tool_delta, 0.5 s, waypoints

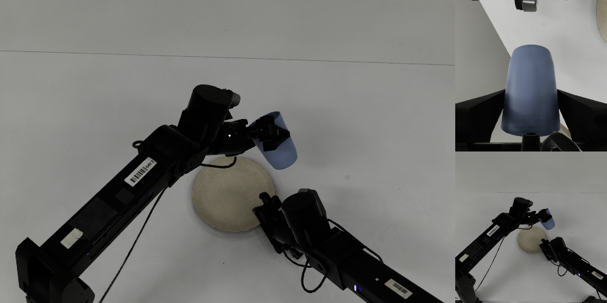R 78 859 339, -49 69 54, -46 -72 52, 40. L 92 676 431, 80 49 35, -59 74 32, 67. Camera 883, 1 86 51, 100 -1 0

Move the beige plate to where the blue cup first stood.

R500495504504500500460 L500500500500500500460
